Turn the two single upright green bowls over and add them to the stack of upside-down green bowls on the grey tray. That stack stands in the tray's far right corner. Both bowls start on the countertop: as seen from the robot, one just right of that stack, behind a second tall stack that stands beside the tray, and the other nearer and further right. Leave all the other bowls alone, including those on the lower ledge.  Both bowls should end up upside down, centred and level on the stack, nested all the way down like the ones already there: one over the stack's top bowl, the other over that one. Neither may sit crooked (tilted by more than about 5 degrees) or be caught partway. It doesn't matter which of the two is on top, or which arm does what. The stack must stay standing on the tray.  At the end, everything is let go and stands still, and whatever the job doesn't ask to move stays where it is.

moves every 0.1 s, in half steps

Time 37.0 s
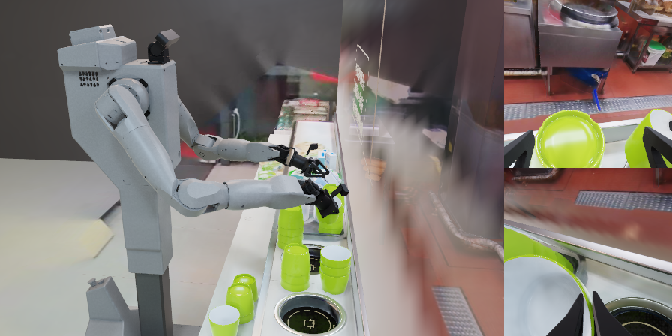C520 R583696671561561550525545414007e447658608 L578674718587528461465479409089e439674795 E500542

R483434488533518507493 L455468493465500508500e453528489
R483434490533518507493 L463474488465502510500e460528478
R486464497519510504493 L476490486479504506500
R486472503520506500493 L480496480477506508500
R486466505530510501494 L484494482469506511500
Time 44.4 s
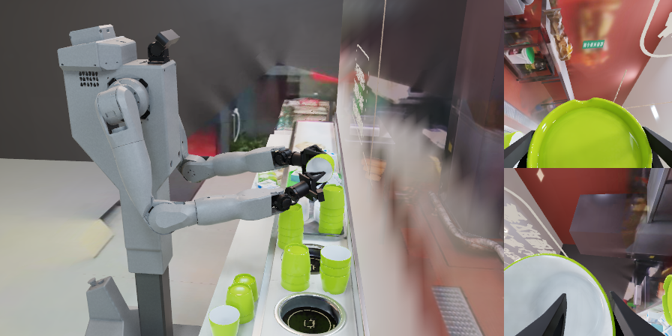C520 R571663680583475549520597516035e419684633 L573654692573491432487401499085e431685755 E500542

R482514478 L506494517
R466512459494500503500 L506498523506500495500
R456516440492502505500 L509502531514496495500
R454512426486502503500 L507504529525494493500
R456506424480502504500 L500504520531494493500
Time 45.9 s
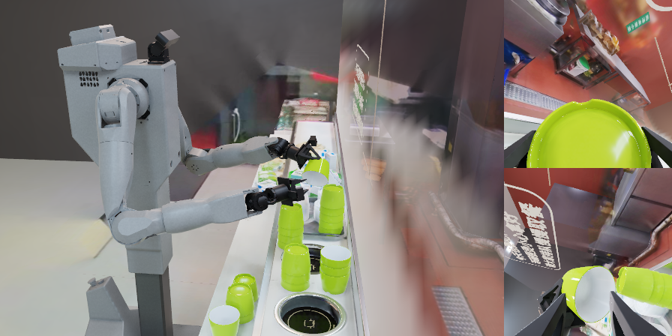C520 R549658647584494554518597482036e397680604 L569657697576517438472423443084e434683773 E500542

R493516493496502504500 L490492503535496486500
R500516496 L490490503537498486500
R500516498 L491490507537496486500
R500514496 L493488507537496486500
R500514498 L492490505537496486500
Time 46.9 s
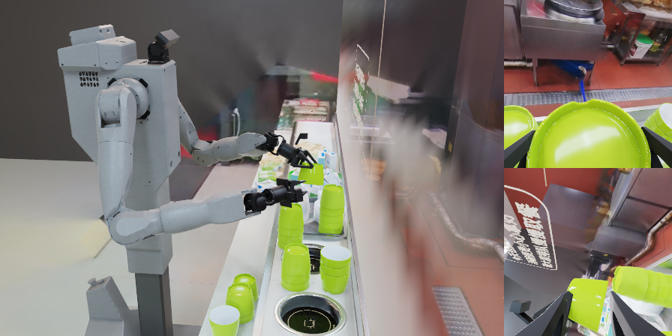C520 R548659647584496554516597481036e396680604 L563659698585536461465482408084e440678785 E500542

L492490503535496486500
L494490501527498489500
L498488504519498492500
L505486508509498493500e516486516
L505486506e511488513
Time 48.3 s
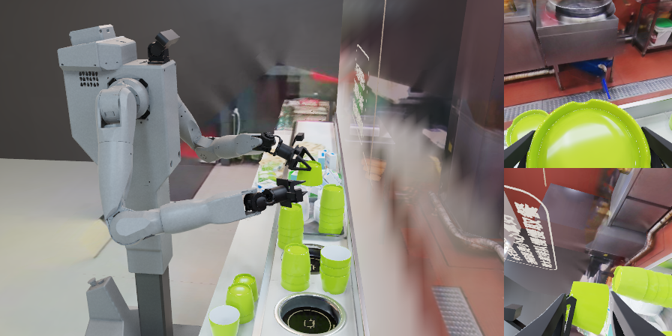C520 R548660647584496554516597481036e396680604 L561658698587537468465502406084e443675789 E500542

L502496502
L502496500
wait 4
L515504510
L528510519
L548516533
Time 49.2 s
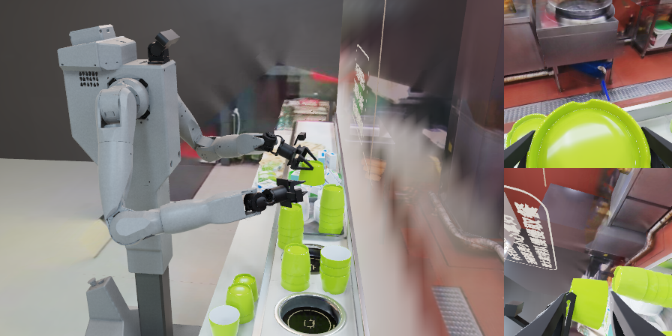C520 R548660647584496554516597481036e396680604 L564658698587536468465501406084e444674789 E500542

L561520544
L552518541
L552516539
L554518535
L556520538
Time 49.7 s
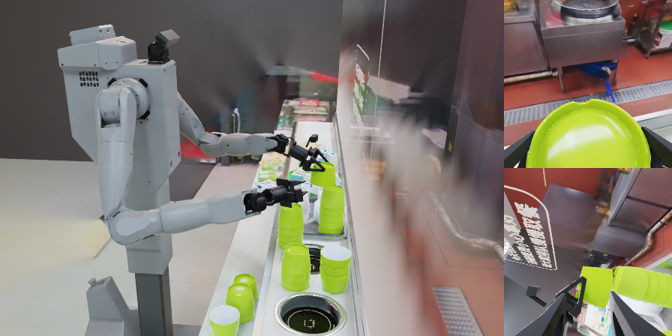C520 R548660647584496554516597481036e396680604 L578663708587536468465501406084e449670793 E500542

L535512525
L526514521
L524516514
L526520517
L522516516
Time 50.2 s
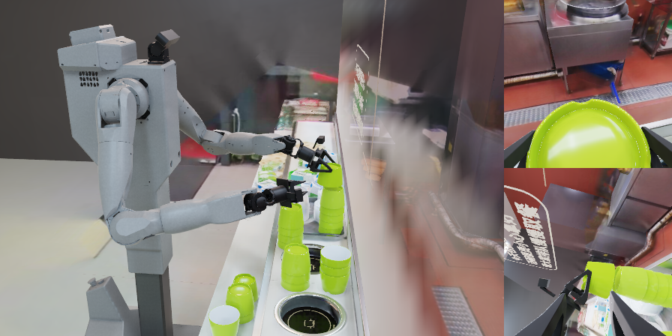C520 R548660647584496554516597481036e396680604 L586666714588536469466501406084e451667794 E500542

L517514510
L511510505
L509510505
L508512503
L509514505
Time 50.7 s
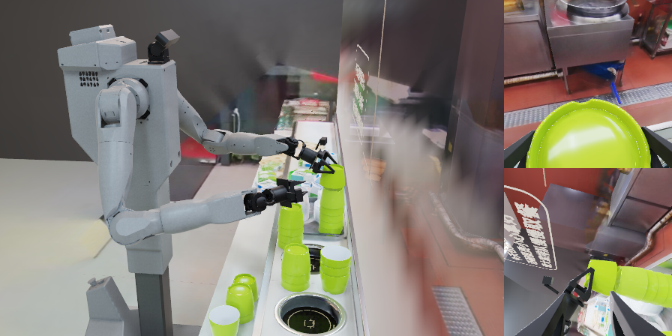C520 R548660647584496554516597481036e396680604 L588668715588536469466501406084e452667794 E500542

L509514507
L506512503
L504508502
L502504500
hold
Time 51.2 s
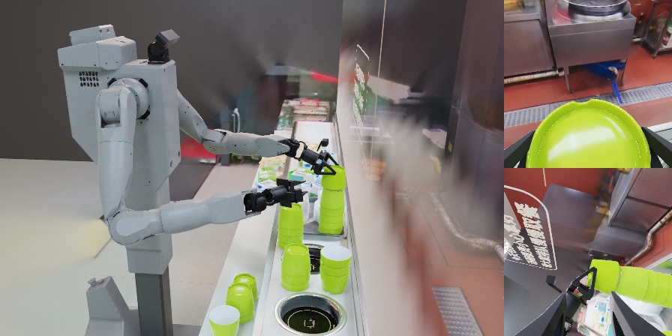C520 R548660647584496554516597481036e396680604 L589670716588536469466502406084e453666794 E500542

hold
L498504498
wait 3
L500508502
L500514502
L500512504
L498514504
L498518502
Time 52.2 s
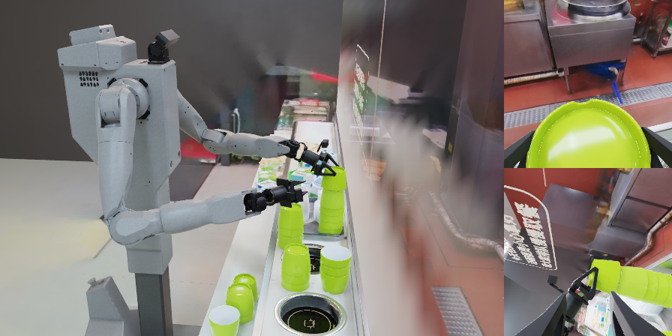C520 R548660647584496554516597481036e396680604 L590671716588536469466502406084e453666794 E500542

L498518502
L498518500
L498520500
L498518500
L496520500
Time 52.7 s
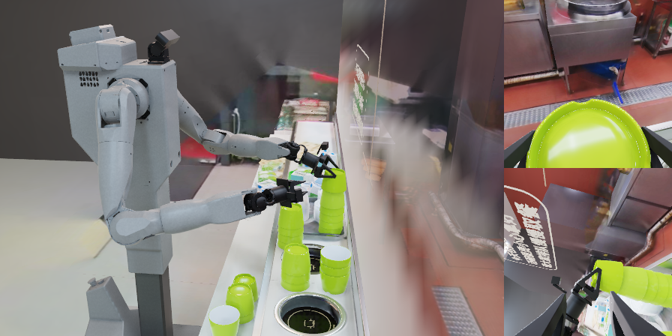C520 R548660647584496554516597481036e396680604 L590674717588536469466502406084e452667794 E500542

L498520498
L498518498
L498518498
L498518500
L498516498
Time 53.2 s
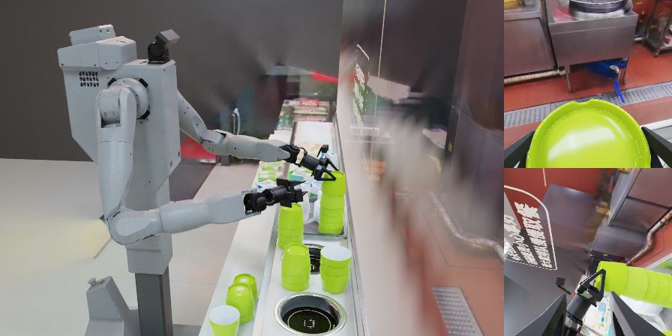C520 R548660647584496554516597481036e396680604 L590677718588536469466502406084e451667794 E500542

L496518498
L496520498
L498518500
L498518498
L498520498
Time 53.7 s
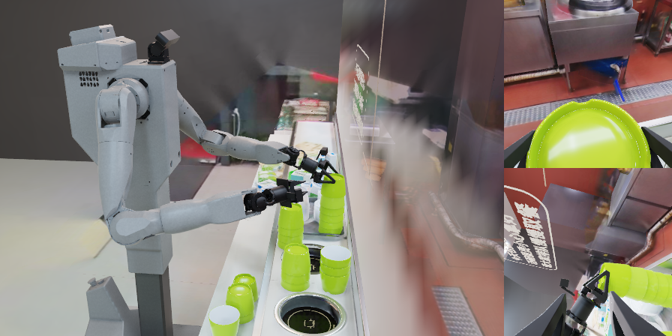C520 R548660647584496554516597481036e396680604 L590680718588536469466503406084e451668794 E500542

L498518496
L498518496
L498518496
L496516496
L496518496
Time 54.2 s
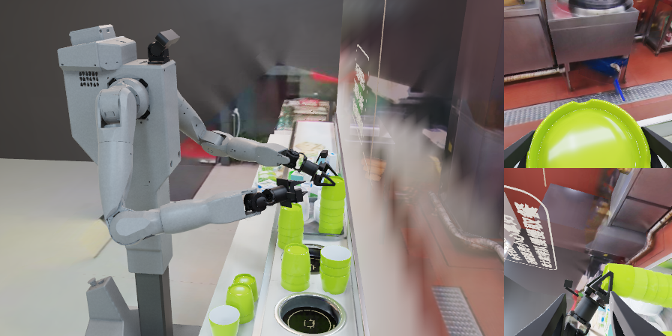C520 R548660647584496554516597481036e396680604 L590683718588536469466503406084e450668793 E500542

L498520496
L498518496
L496520496
L500500500500500500500
hold
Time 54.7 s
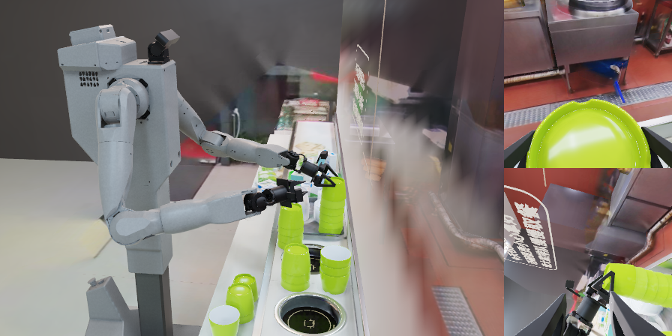C520 R548660647584496554516597481036e396680604 L590684718589534469466503406084e450668793 E500542

hold
L498506500
L498508500500500502514
L498506500500500500507
L500504498500500500505
L500504500
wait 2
L492490501
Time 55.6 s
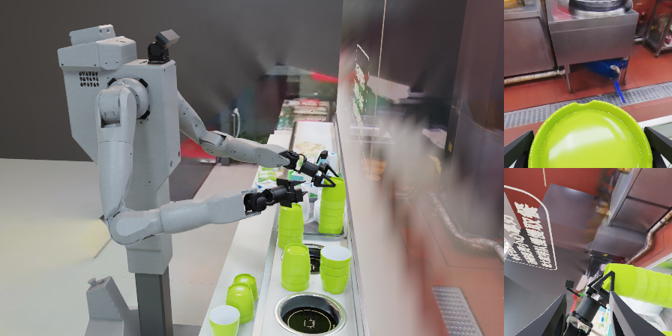C520 R548660647584496554516597481036e396680604 L590684718589534469466503406089e450669794 E500542

L486480503
L469464509
L456454519
L443462530
L435476531
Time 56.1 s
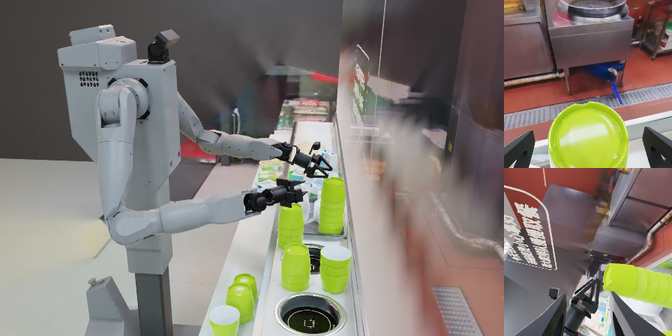C520 R548660646584496554516597481036e396680604 L581673720589533468465502406089e445669799 E500542

L440490524
L444496520
L452494519e460510524
L455494517e464510520
L463500514
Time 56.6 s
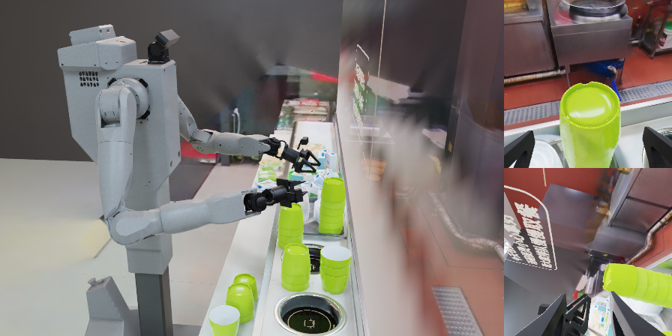C520 R548660646584496554516597481036e396680604 L569670724589534468466502406089e436670807 E500542

L469502511
L483502508
L487500509
L487498507
L485498508
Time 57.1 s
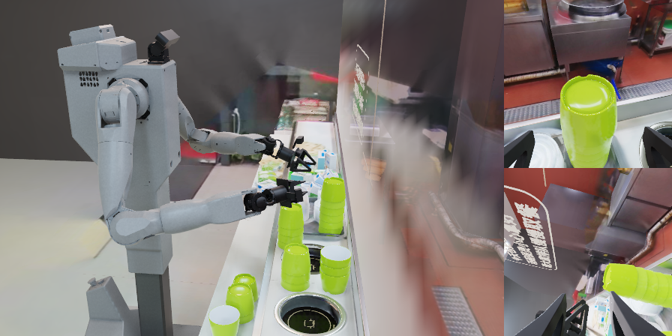C520 R548660646584496554516597481036e396680604 L565669725589534468465502406089e433670809 E500542

L483502508
L483500508
L485500508
L491502507
L496504504
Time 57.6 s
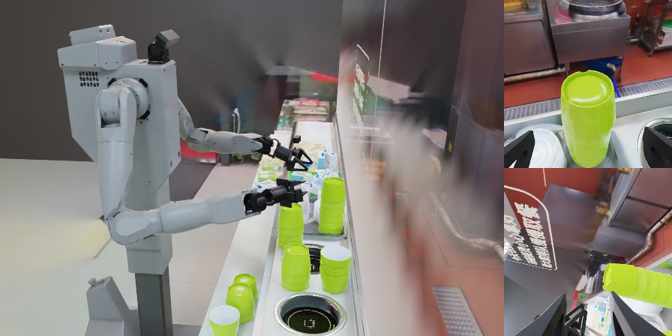C520 R548660646584496554516597481036e396680604 L562669726588534468465502406089e431670811 E500542

hold
hold
hold
hold
hold
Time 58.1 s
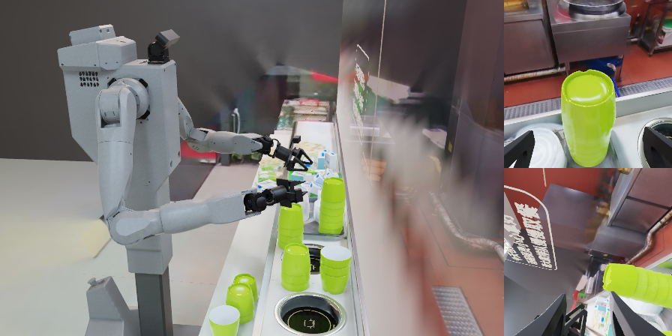C520 R548660646584496554516597481036e396680604 L562669726588534468465502406089e431670811 E500542

hold
hold
hold
hold
hold
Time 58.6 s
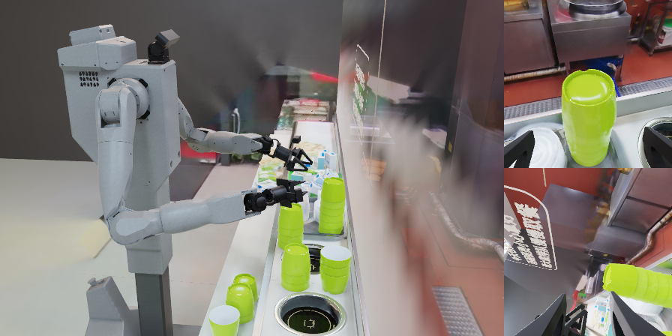C520 R548660646584496554516597481036e396680604 L562669727588534468465502406089e431670811 E500542

hold
hold
hold
hold
hold
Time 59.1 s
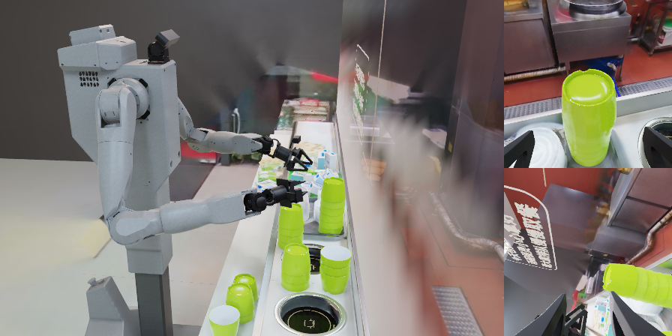C520 R548660646584496554516597481036e396680604 L562669727588534468465502406089e431670811 E500542

done
